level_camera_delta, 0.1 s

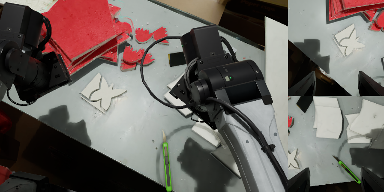R 118 582 209, 5 96 27, 76 13 -63, 68. L -203 603 259, 11 96 24, 90 -20 39, 60. Camera 800, 0 94 35, 100 0 0

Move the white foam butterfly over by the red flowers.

R435534542498538515479 L512543499488454483475
